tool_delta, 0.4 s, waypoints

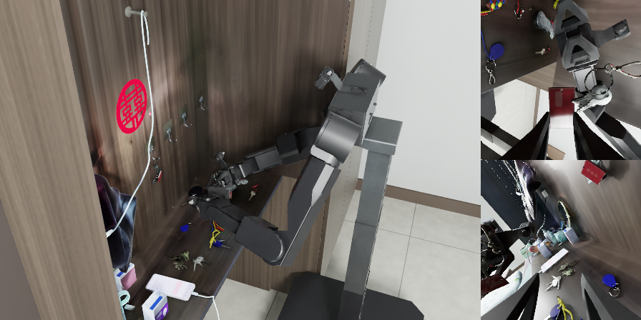R -109 1193 1564, -68 -4 -73, -63 55 55, 44. L -50 1158 1462, 35 38 86, -3 -91 41, 25. Camera 1355, 0 56 83, 100 0 0

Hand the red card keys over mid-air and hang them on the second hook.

R503432477537517508502 L500500500500500500475
